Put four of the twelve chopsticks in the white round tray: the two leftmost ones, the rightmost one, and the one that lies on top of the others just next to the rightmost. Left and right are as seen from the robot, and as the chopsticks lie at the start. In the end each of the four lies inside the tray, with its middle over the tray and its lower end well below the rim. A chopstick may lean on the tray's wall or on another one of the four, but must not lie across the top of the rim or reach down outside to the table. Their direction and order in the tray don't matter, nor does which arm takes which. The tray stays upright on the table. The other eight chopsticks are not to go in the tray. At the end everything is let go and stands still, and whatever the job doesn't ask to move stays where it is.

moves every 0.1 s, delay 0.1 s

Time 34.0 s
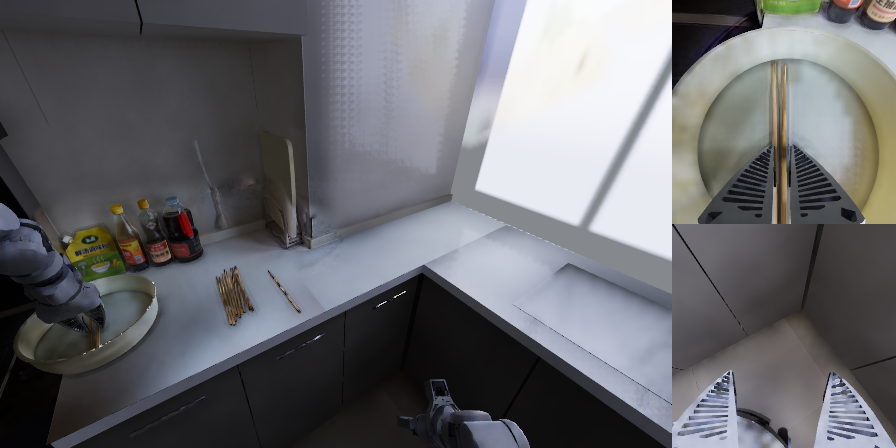C529 R564711352499587549600500503118e555605235 L343644374480594526578500563019e393513293 E500530

hold
L501495500
L503490501
L510479504
L516470507
L528464514
L537464518
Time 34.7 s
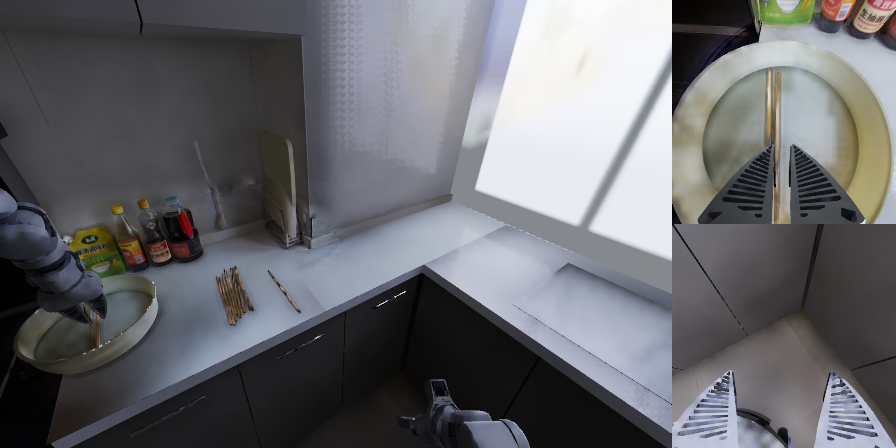C529 R564711352499587549600500503118e555605235 L349633377479595525577500564019e392509291 E500530

L544472523501502500500
L547481525501504500500
L551491525500504500500
L551496525500504501500
L552501524500504501500
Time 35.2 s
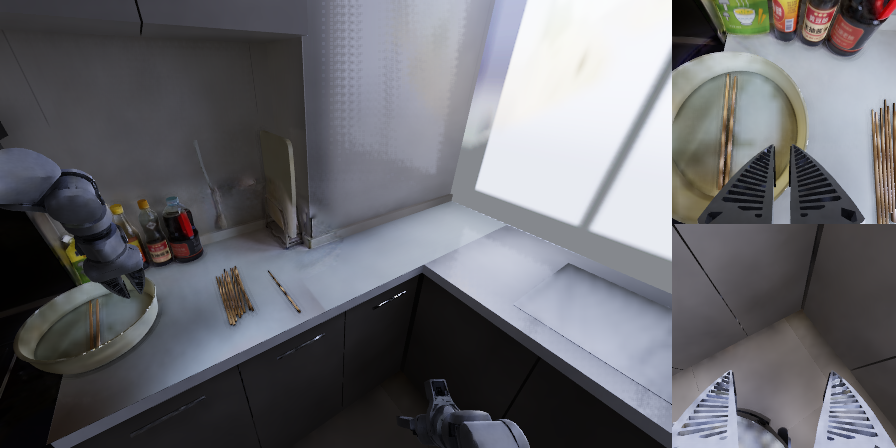C529 R564711352499587549600500503118e555605235 L373625389481594527580499560019e396503294 E500530

L552502523500503500500
L552503523500503500500
L551504523499504501500
L551509522499504501500
L550514522
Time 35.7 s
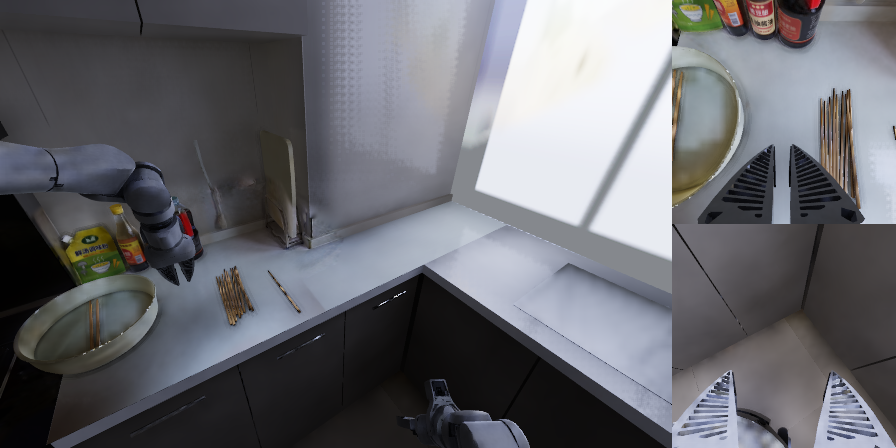C529 R564711352499587549600500503118e555605235 L400626402482594528583499556019e407504305 E500530

L548523521
L546528520
L541534517
L538536515
L531533511
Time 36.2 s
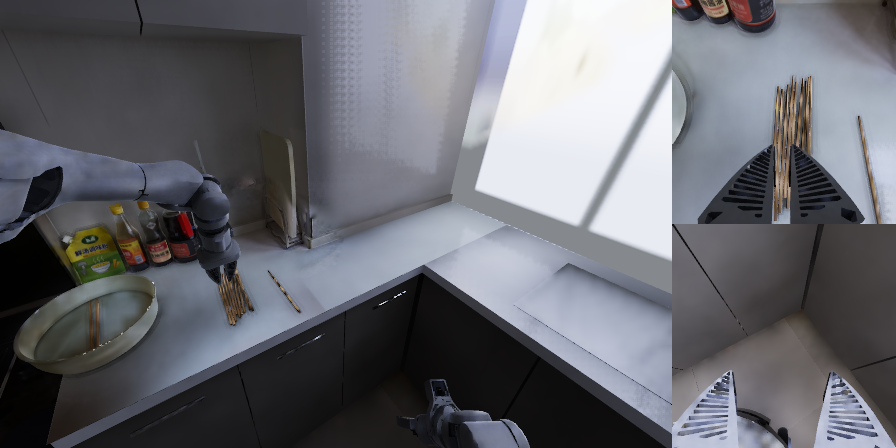C529 R564711352499587549600500503118e555605235 L421638412482594528583499556019e422512317 E500530

L526528509e521527510
L517519506e511521505
L506517498
L502509498
L501503499
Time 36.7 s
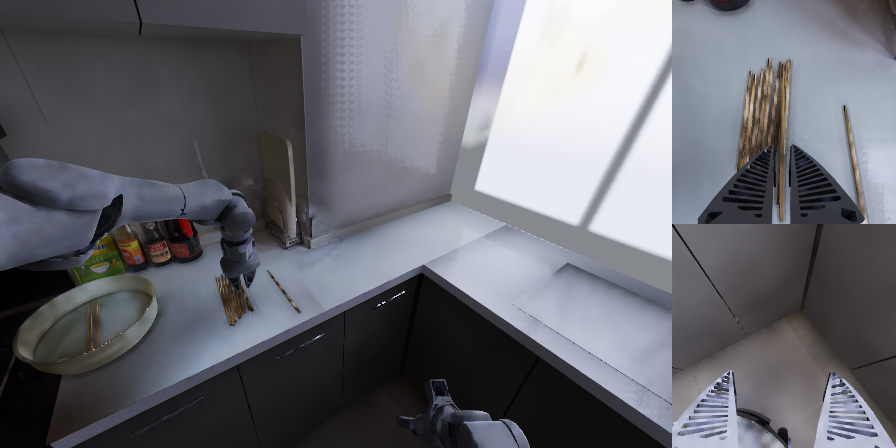C529 R564711352499587549600500503118e555605235 L429646415482594528583499556019e430520321 E500530

hold
hold
hold
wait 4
L499505499
L498509499
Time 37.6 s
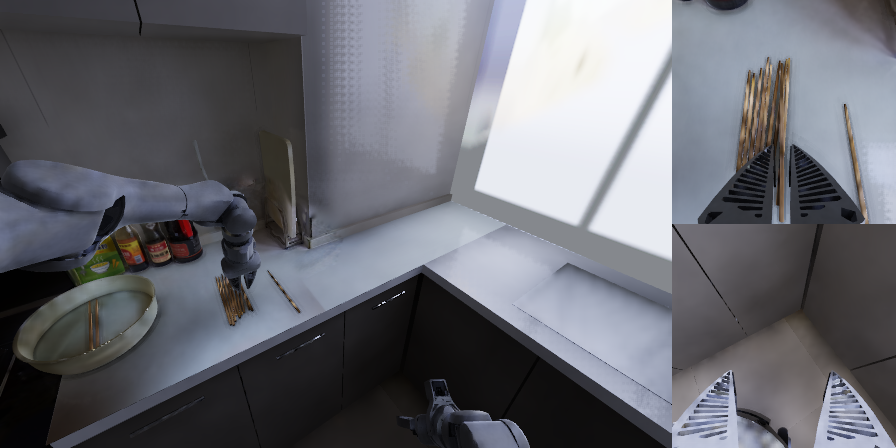C529 R564711352499587549600500503118e555605235 L429647415482594528583500555019e430521321 E500530

L498510500
L499510500
L500508500500501500492
L500505500500501500492e497507499
L499502500500500500495e496505499
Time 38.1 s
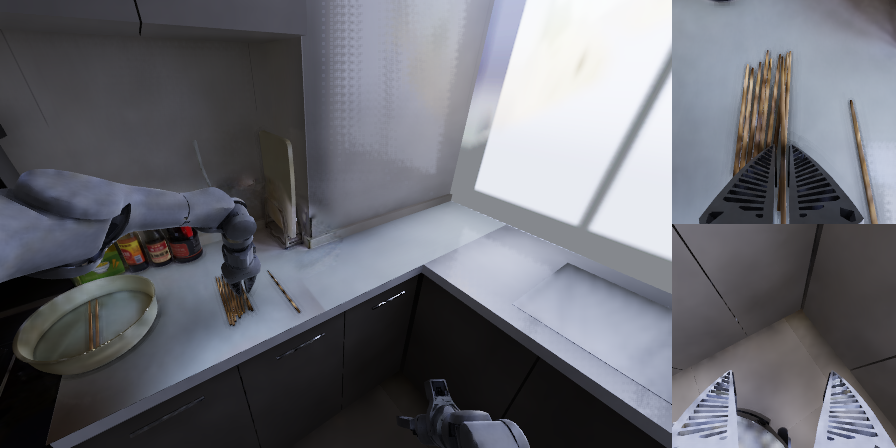C529 R564711352499587549600500503118e555605235 L429650416483594529584499554010e431524321 E500530

L496504497
L497502499
hold
hold
L500500500500500500490
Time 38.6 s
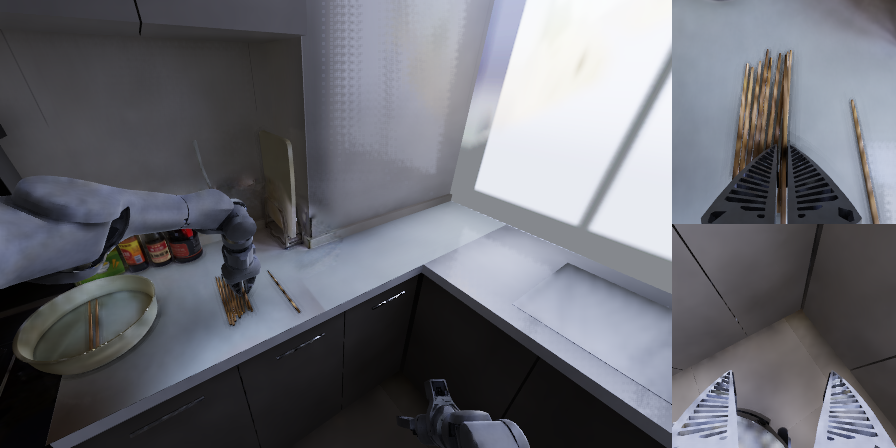C529 R564711352499587549600500503118e555605235 L428651415482594528584500555010e430525321 E500530

L500500500500500500490
L500500500500500500495
L500500500500500500495
L500500500500500500495
hold
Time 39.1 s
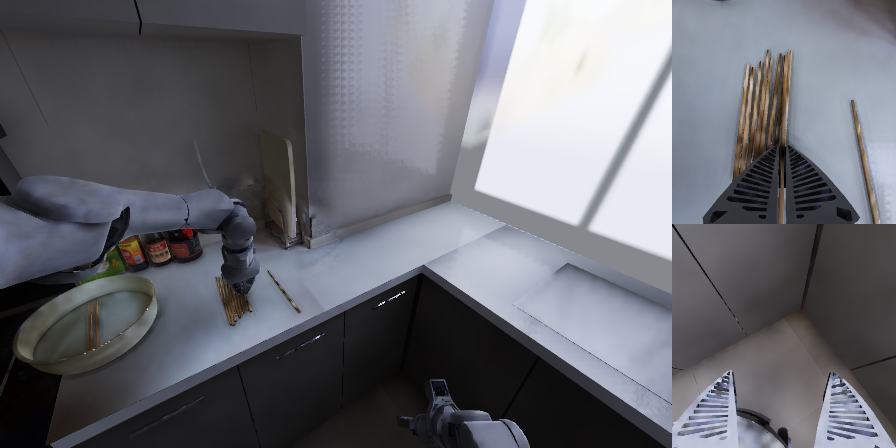C529 R564711352499587549600500503118e555605235 L428651415482594528584500555005e430525321 E500530

hold
hold
hold
L498495499
L496490498
L488477495
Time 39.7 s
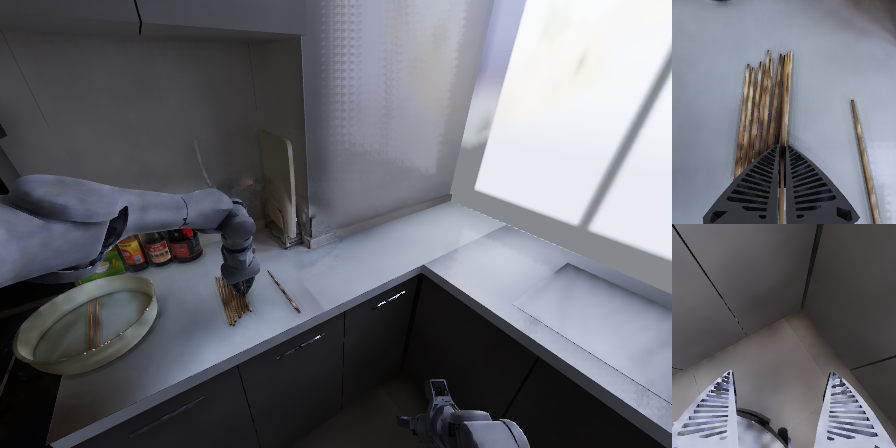C529 R564711352499587549600500503118e555605235 L428650414482594528584500554005e427522320 E500530

L483467493
L473458490
L467454486
L458458482
L453464481
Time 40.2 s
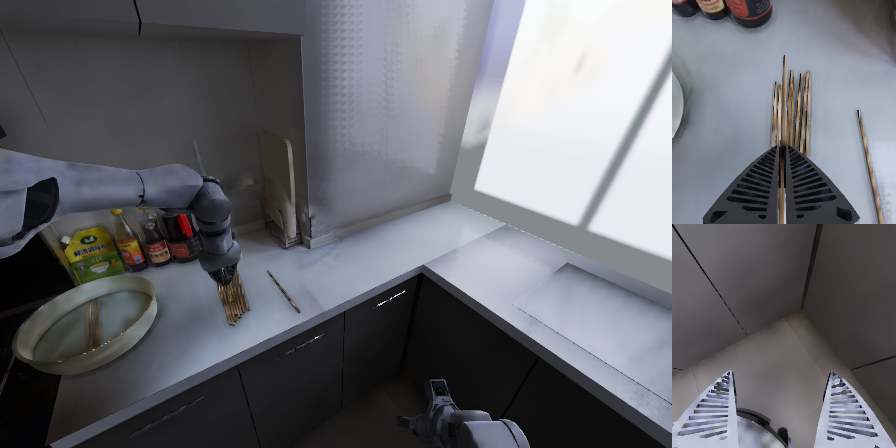C529 R564711352499587549600500503118e555605235 L415632407483595527584500554005e413512312 E500530

L449474478501498500495
L448482477501496500495
L446491475501495500495e476489474
L446495475500496500495e479491475
L449491480501497500495
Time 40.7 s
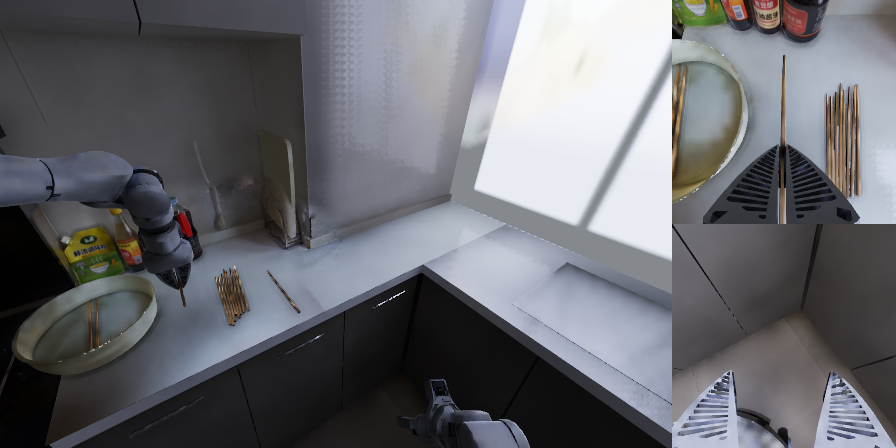C529 R564711352499587549600500503118e555605235 L389626394481595526581500559005e398506298 E500530

L447495477501496500495
L446499475501496500495
L447500475501497500495
L449502475
L450503476e493499487
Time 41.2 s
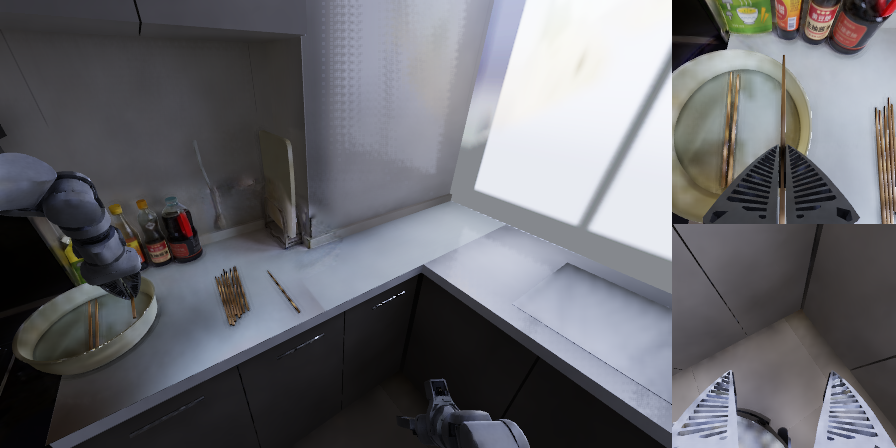C529 R564711352499587549600500503118e555605235 L363626382479594526579500562005e390506288 E500530

L459504480e496498492
L467497490
L478500492
L486501493
L494500497
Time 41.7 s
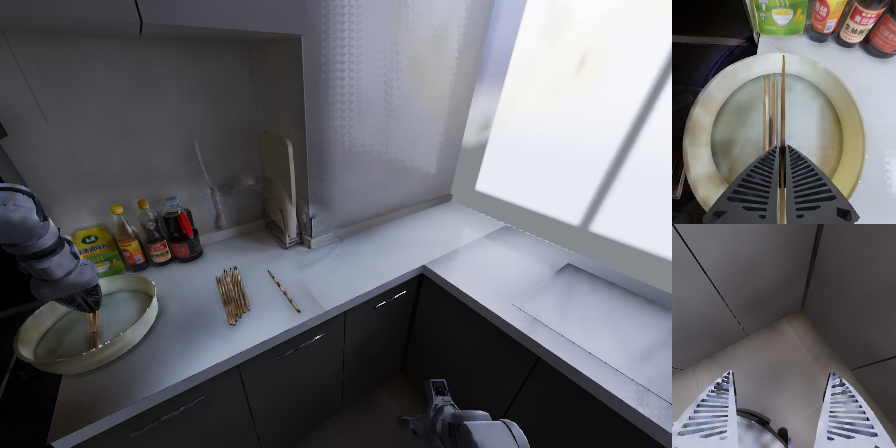C529 R564711352499587549600500503118e555605235 L348628374480594526578500562005e388507284 E500530

L497500499
L498499500
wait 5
L500504500
L500508500
L499518500
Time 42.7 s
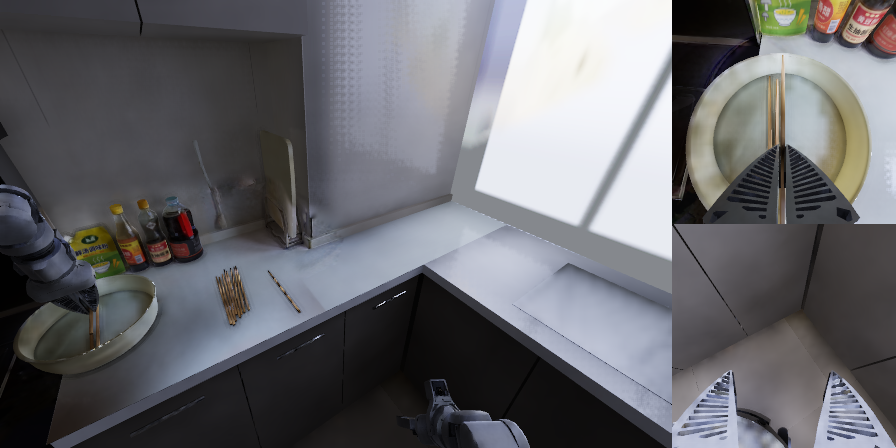C529 R564711352499587549600500503118e555605235 L348629374480594527578499562005e388508285 E500530

L499526500
L499528499
L499526499
L499520499
L500516499e506504511
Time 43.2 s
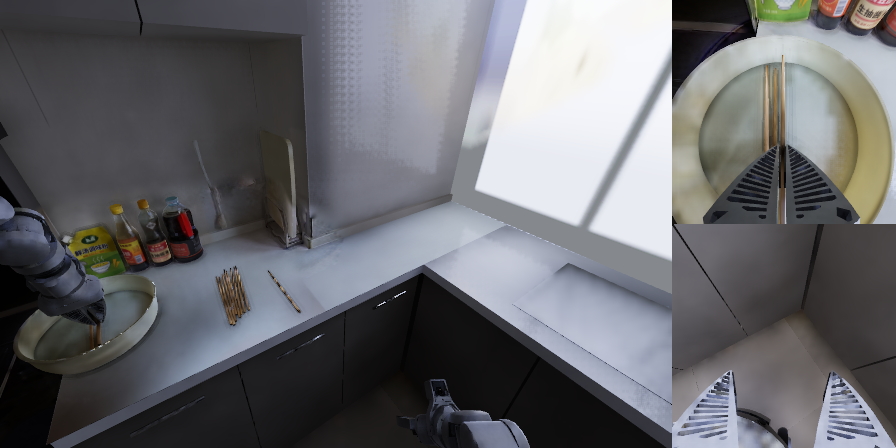C529 R564711352499587549600500503118e555605235 L348640374480594527578499562005e390511288 E500530

L500512500500499500516e506502510
L502504507501499500516
L501502504501500500513
L501502500
hold
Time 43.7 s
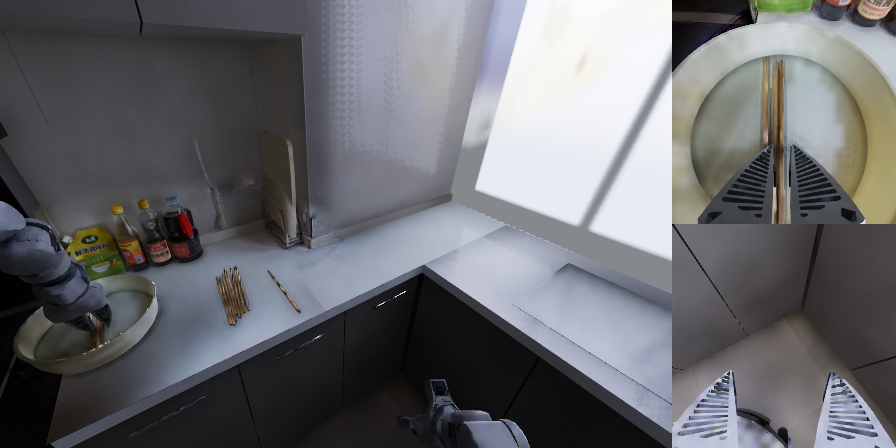C529 R564711352499587549600500503118e555605235 L347644374479594526578500563019e391512291 E500530

hold
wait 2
L502495501
L503490502
L510479504
L517469505
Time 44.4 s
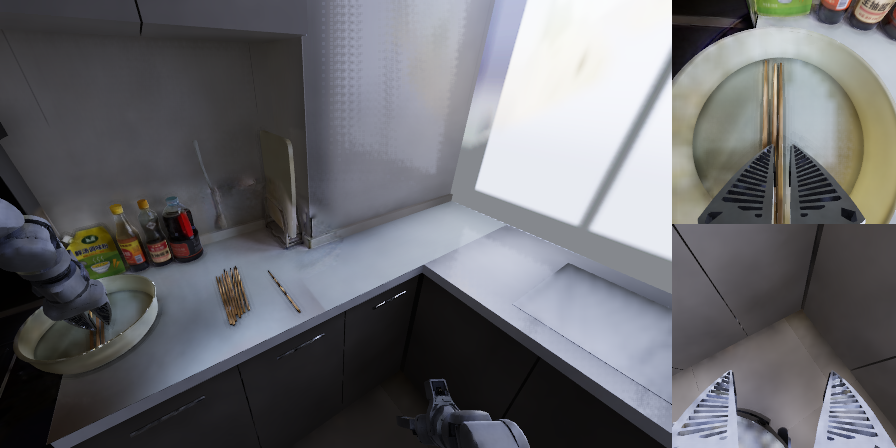C529 R564711352499587549600500503118e555605235 L348640375478594526578501563019e391510290 E500530

L532464512
L542463517
L549472521e507483504
L553481522e512485512
L556488524500502500500
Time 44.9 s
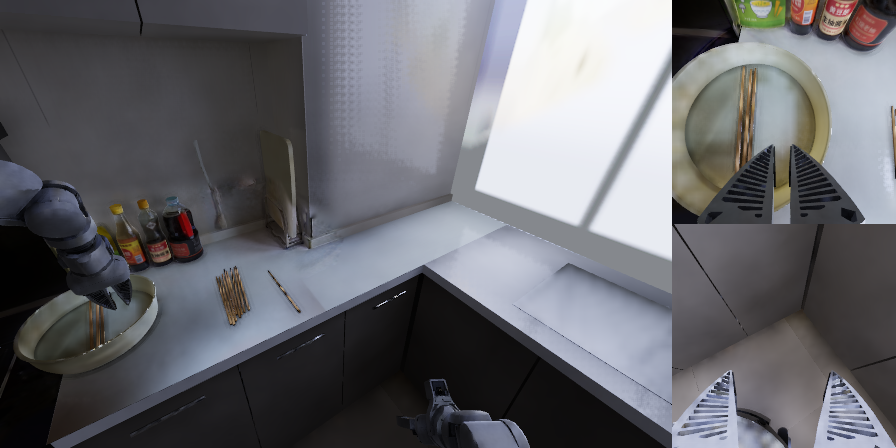C529 R564711352499587549600500503118e555605235 L369626382479594526578500563019e392503289 E500530

L556496523
L556501521
L556502519500502500500
L557502518
L557502518
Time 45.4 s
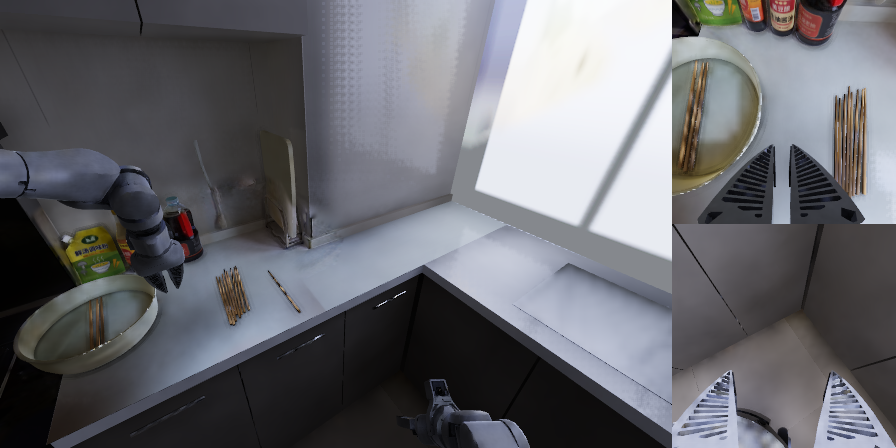C529 R564711352499587549600500503118e555605235 L396624393480594527579499561019e402500299 E500530

L557502518499502500500
L557503518
L555504518
L556504518499501501500
L555509518
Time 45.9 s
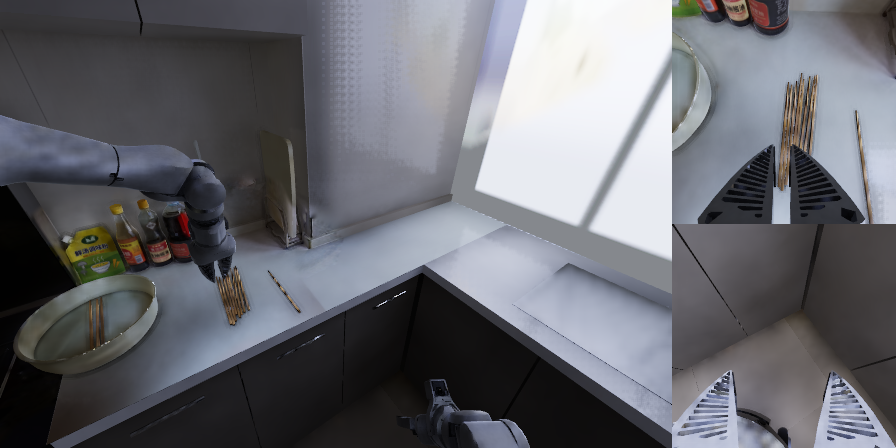C529 R564711352499587549600500503118e555605235 L421624403480594527580499560019e415500310 E500530

L555515518500502500500e534520522
L553523516e534527520
L548532512
L545536511
L543538510
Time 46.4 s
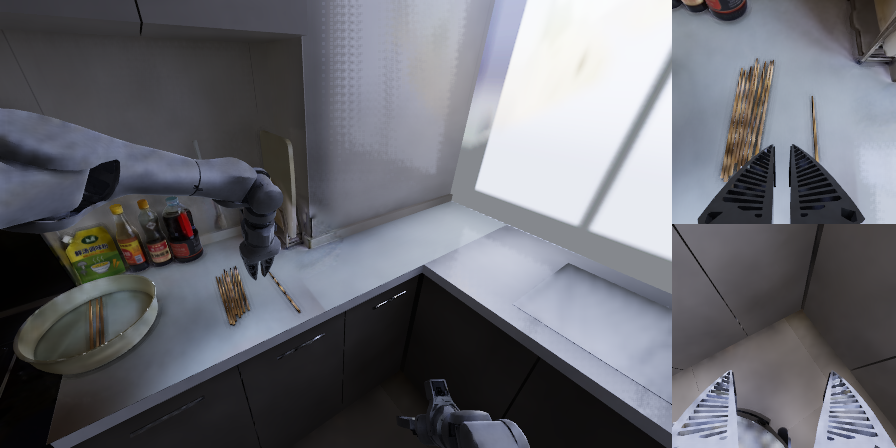C529 R564711352499587549600500503118e555605235 L448634414480594528581499559019e435512321 E500530

L536534508e534538509
L531529504e528535505
L516525497
L512516497
L507507499
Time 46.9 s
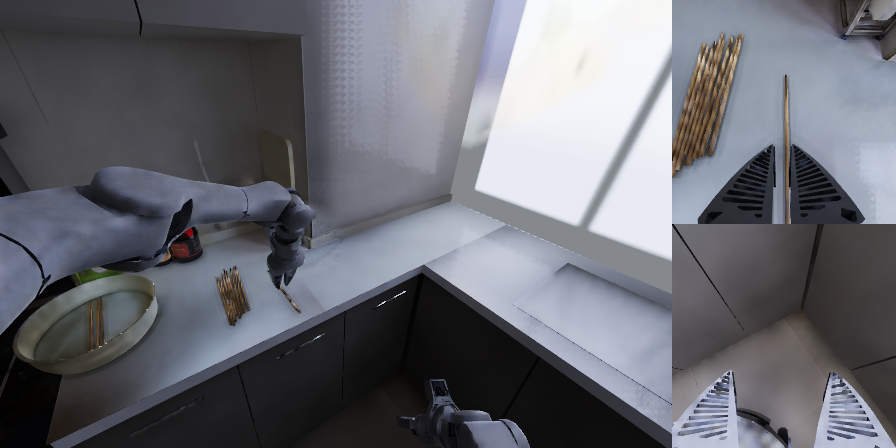C529 R564711352499587549600500503118e555605235 L460646417480594528581500559019e448524324 E500530

L504503500
L502501500
L502501499
L502501499
L502501499
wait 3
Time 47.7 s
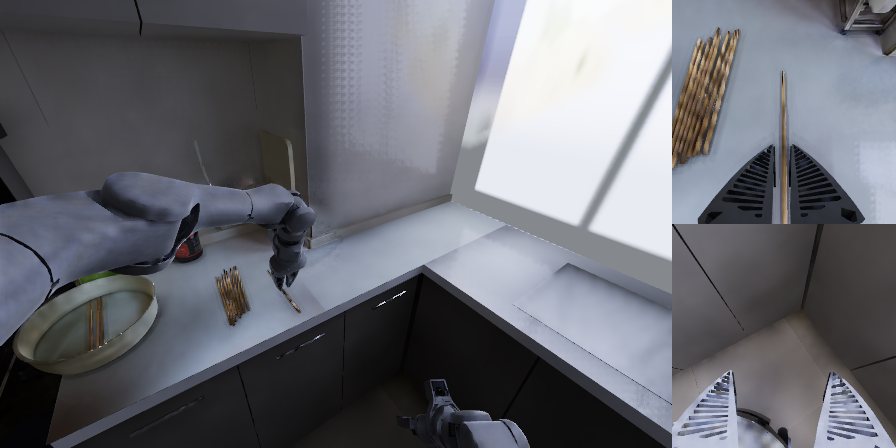C529 R564711352499587549600500503118e555605235 L461647417481594527581500558019e450526324 E500530

hold
L501504500
L501508501
L501511500
L501512499
L500511499
L499509499e501513499
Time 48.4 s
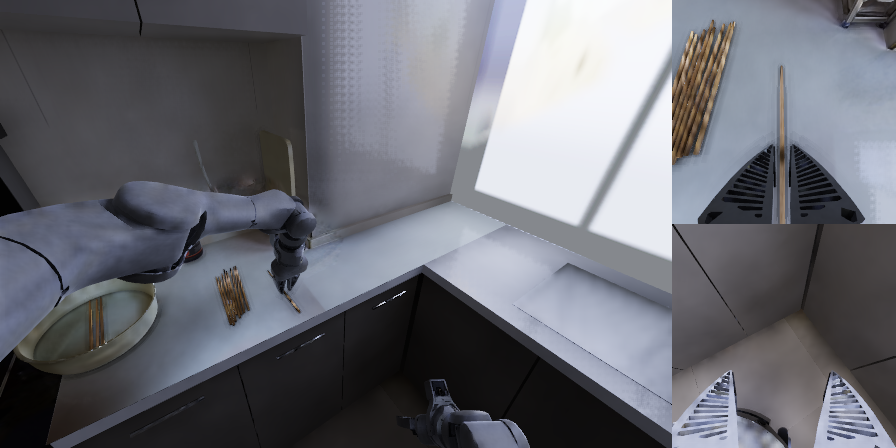C529 R564711352499587549600500503118e555605235 L462651417481594528581499558019e452529324 E500530

L499506500499500500495e499511499
L496509496498499500495
L497507495499500501493
L499502498
hold
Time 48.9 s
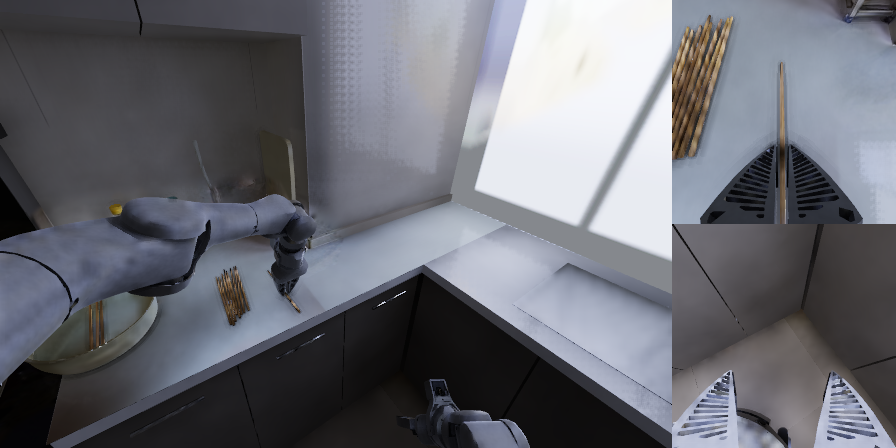C529 R563711352499587549600500503118e555605235 L461653417481594527581500558011e452532324 E500530

hold
hold
hold
L500501499500500500490
L500501499500500500490
hold
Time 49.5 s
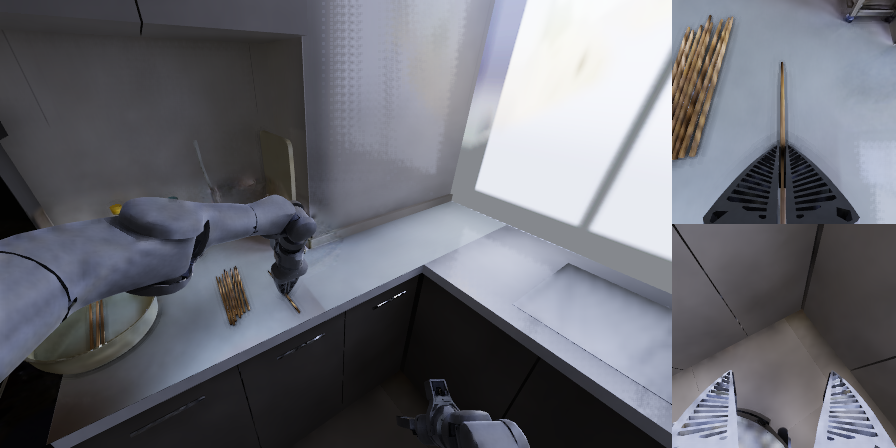C529 R564711352499587549600500503118e555605235 L461653417481594528581500558005e451531324 E500530

hold
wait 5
L498496499
L496491498
L488479497
L483469496
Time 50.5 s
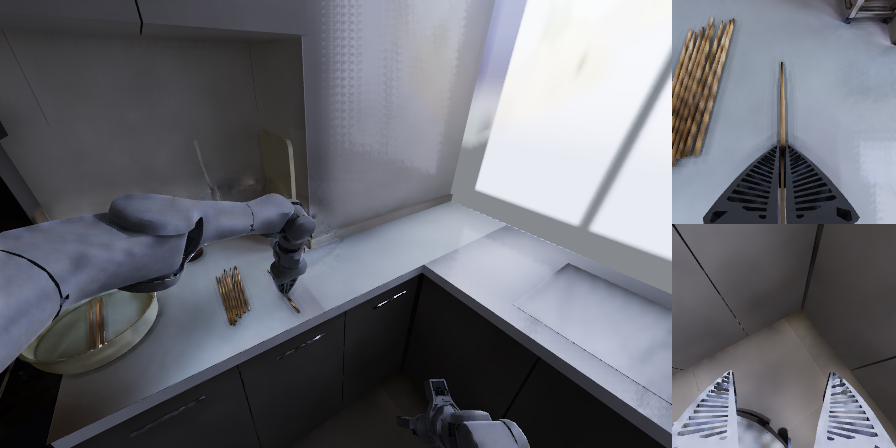C529 R564711352499587549600500503118e555605235 L460650416481594527582500557005e446527323 E500530

L474459495
L469453494
L460453493
L456456492
L450468488
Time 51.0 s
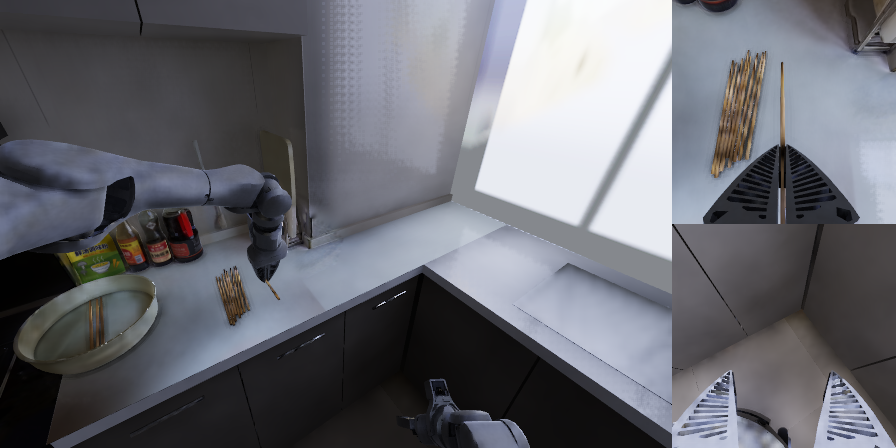C529 R564711352499587549600500503118e555605235 L444631411481594527582500558005e428513319 E500530

L448476486500498500496
L445486484
L444493484500497500496
L444497483
L444497483e473490478
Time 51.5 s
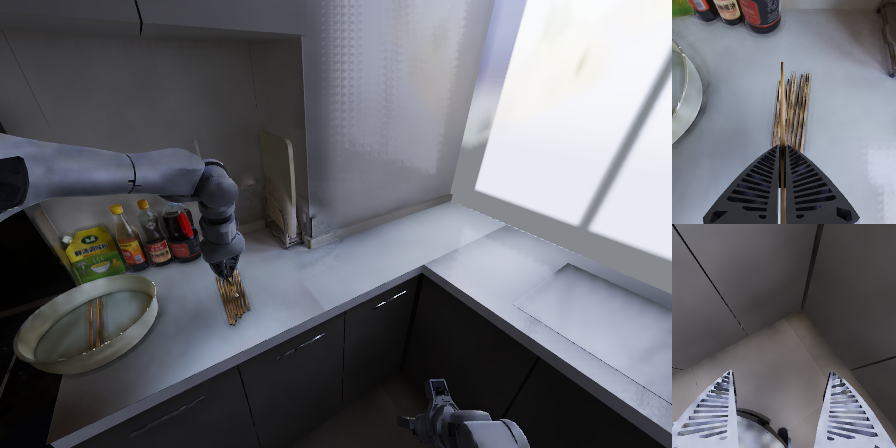C529 R564711352499587549600500503118e555605235 L418625403480594526580500560005e410506309 E500530

L444498482e476489478
L446493486501498499496
L446494485
L444497483
L444499482500498500496
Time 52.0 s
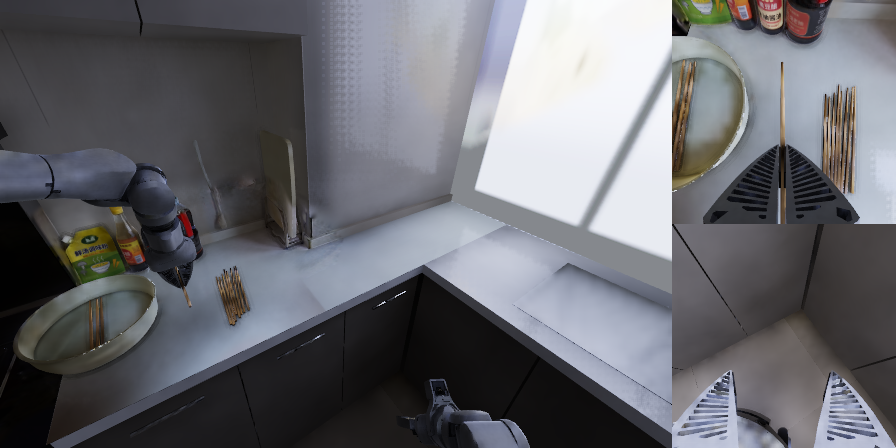C529 R564711352499587549600500503118e555605235 L390625393480594526579500561005e399504298 E500530

L444499482500497500496
L444501482
L444502481e492498488
L447503481e495499492
L451498488
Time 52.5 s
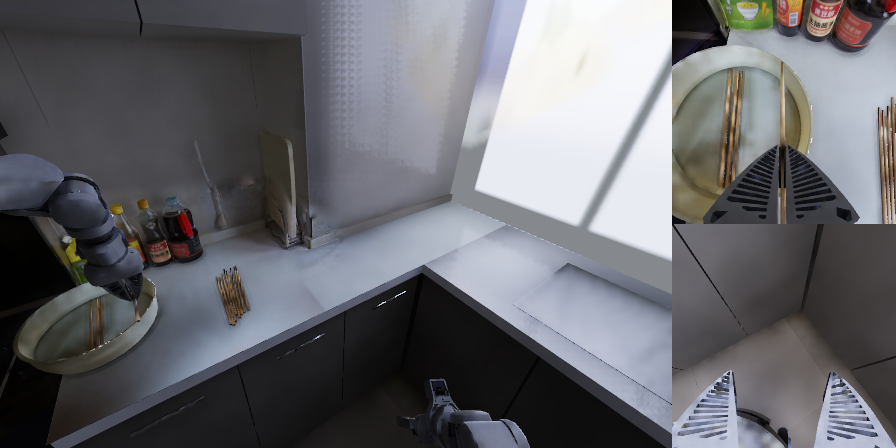C529 R563711352499587549600500503118e555605235 L363626384480594526578500562005e393505291 E500530

L459502488
L466504487
L478503490
L485503493
L493502496
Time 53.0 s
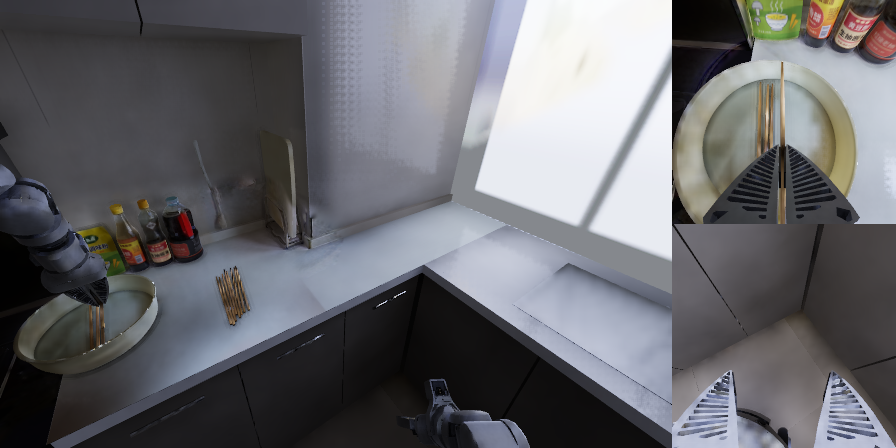C529 R564711352499587549600500503118e555605235 L349627380480594526578499563005e392506291 E500530

L497501498
L498500499
hold
hold
hold
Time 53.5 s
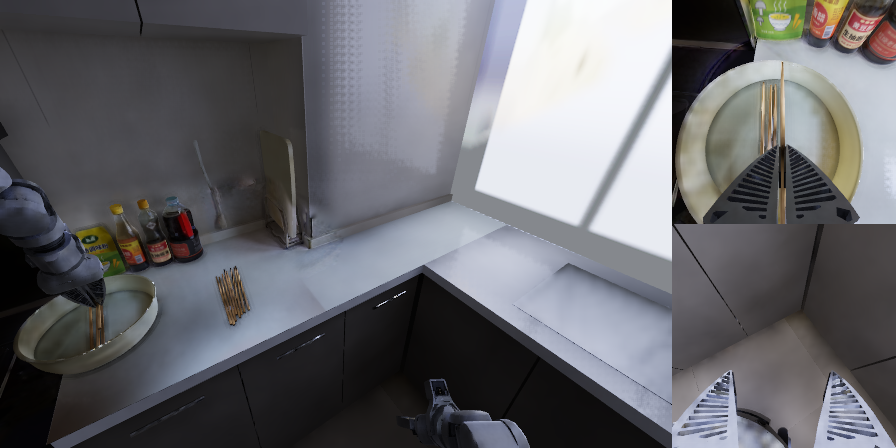C529 R564711352499587549600500503118e555605235 L348627379480594526578500563005e393507291 E500530

hold
L499504499
L499508499
L499518500
L498525501
L498527500
L498525499
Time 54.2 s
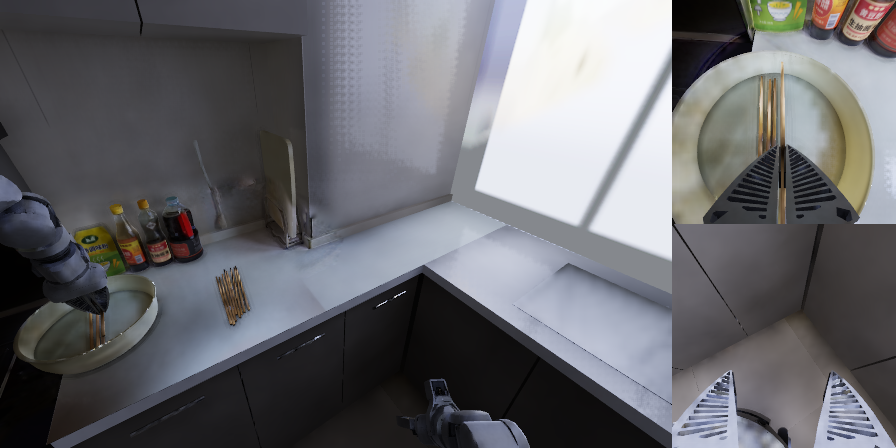C529 R564711352499587549600500503118e555605235 L348636379480594526578499563005e393510294 E500530

L499520499
L499516500
L499511501501500501516
L499509501501500500516
L500505500500500500513
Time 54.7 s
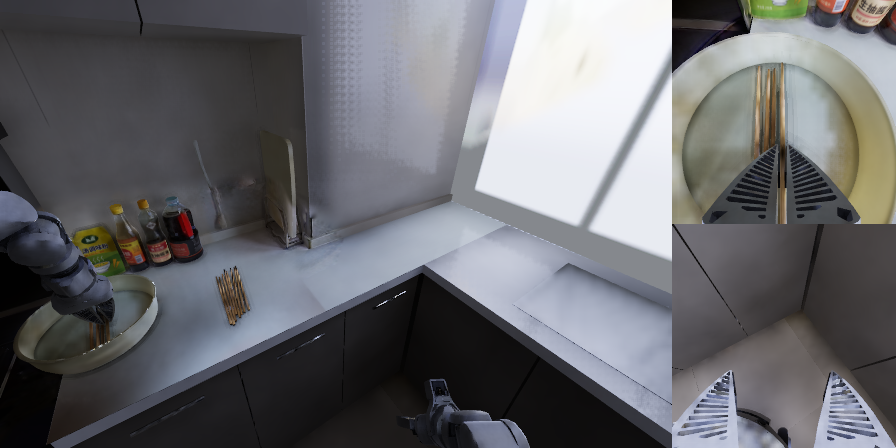C529 R564711352499587549600500503118e555605235 L348644379480594526578499563018e395514296 E500530

hold
hold
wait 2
L500495500
L500489500
L503475499500500500540
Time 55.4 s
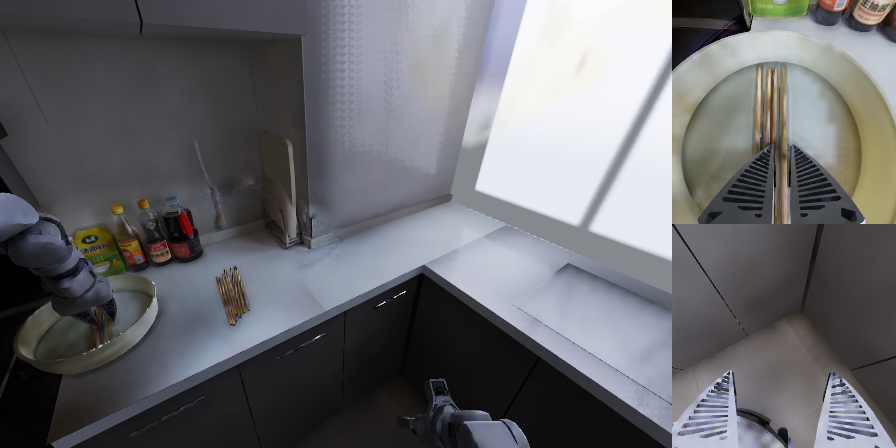C529 R564711352499587549600500503118e555605235 L348642379479594526578500563019e394513294 E500530

L506465498500500500540
L515457497501500499540
L523454493501500499540
L525461494502500499540
L522468495502500499536
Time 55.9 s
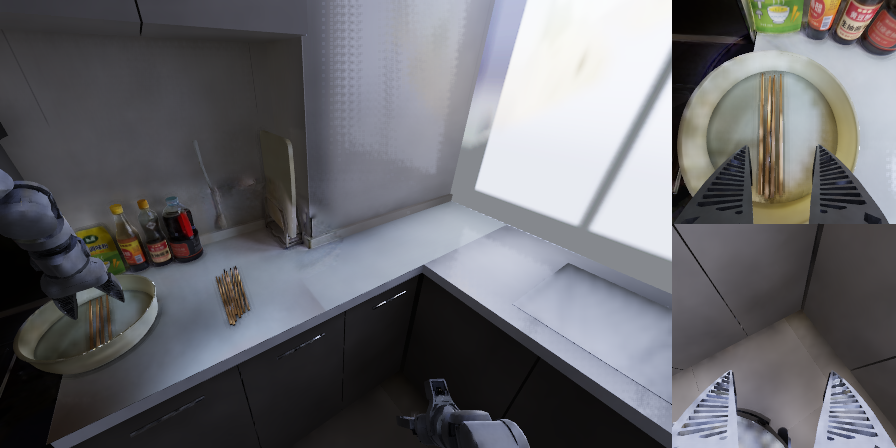C529 R564711352499587549600500503118e555605235 L355624375478594525578501562098e389505284 E500530

L514479497501500499522
L509486500501500499509e500489494
L505493500e502491499
L504488509
L503495505
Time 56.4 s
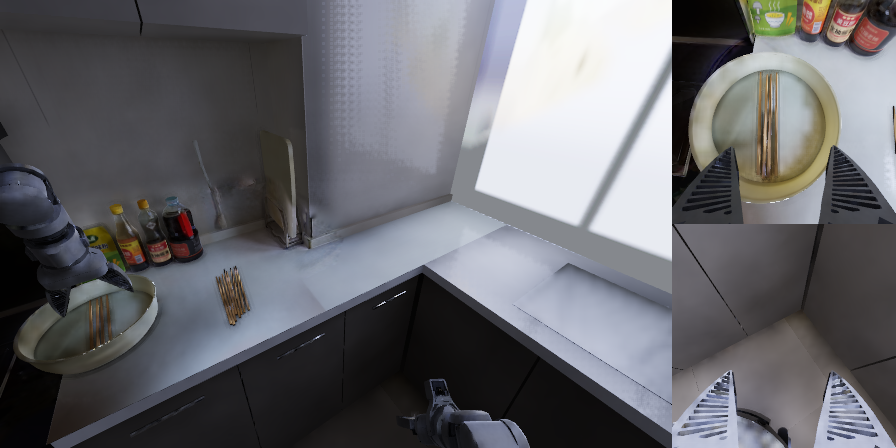C529 R564711352499587549600500503118e555605235 L359618374479594525578501562119e387502278 E500530

L502498502
L501499502
L501499502
hold
hold
hold
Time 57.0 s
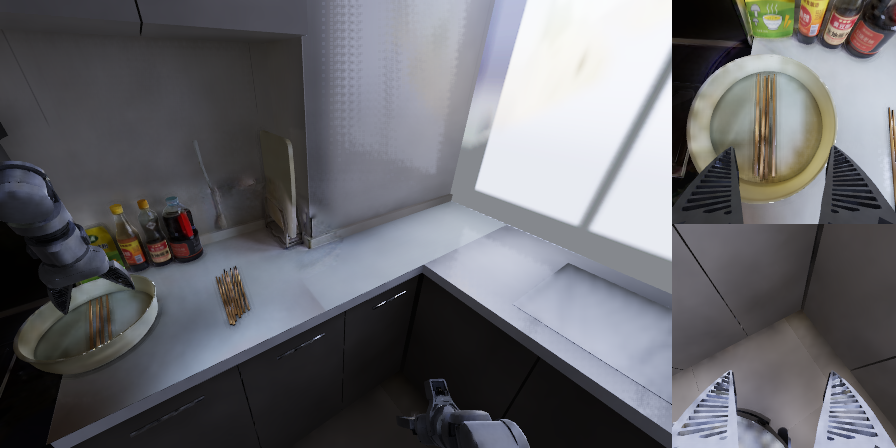C529 R564711352499587549600500503118e555605235 L359618374479594526578500562119e387501278 E500530

hold
hold
hold
hold
hold
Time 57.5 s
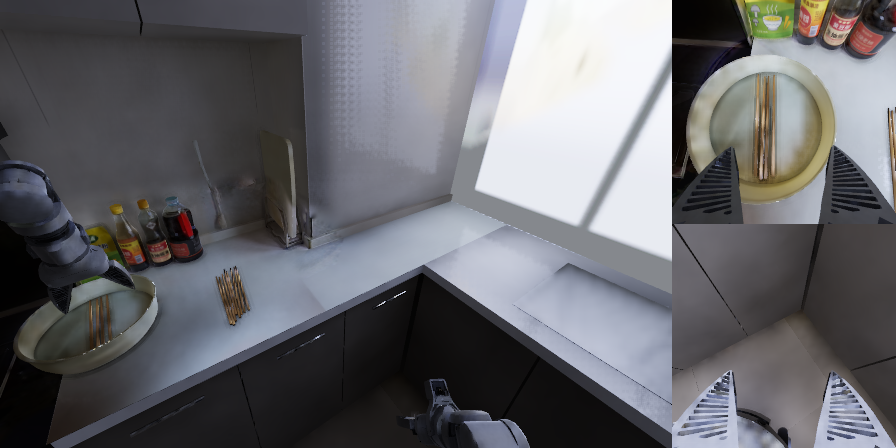C529 R564711352499587549600500503118e555605235 L359618374479594526578500563119e387501278 E500530

hold
hold
hold
hold
hold
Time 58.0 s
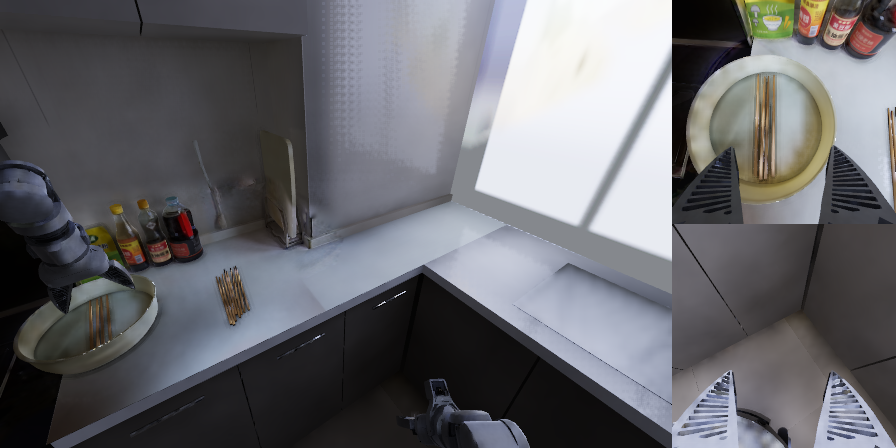C529 R564711352499587549600500503118e555605235 L359618374479594526578500563119e387501278 E500530

done
